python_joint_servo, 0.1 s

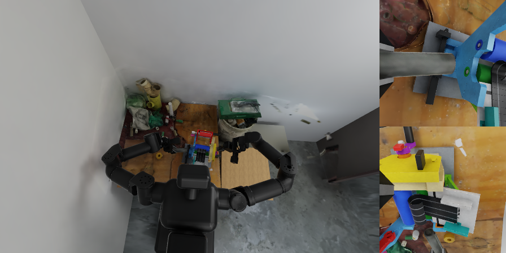R joints 71 -112 -56 -103 24 -48 19, 370 -190 239, 4 62 -79, 7 78 62, 0. L joints -59 64 -73 -127 34 56 -39, 360 153 156, 4 -42 -91, -99 -13 1, 33. Camera -85 14 1424, 47 2 -88, 9 -100 2
right.servo_j([1.242, -1.952, -0.969, -1.803, 0.412, -0.831, 0.331])
right.gripper.move(0.000)
left.servo_j([-1.022, 1.117, -1.281, -2.225, 0.595, 0.971, -0.675])
left.gripper.move(0.033)

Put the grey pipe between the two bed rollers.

left.servo_j([-1.185, 0.919, -1.328, -2.236, 0.541, 1.206, -0.777])
left.gripper.move(0.016)
